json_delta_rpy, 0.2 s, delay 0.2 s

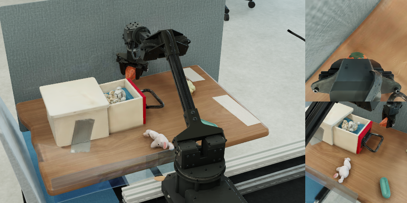R 519 -23 52, 23 -2 -97, -66 -74 -14, 39. Camera -651 341 725, 79 -29 -53, -34 -94 1

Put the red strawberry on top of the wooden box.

{"arm": {"position": {"x": -20.5, "y": 28.7, "z": 25.0}, "rotation": {"roll": 0.0, "pitch": -0.1, "yaw": -0.1}, "grip": 0.58}}
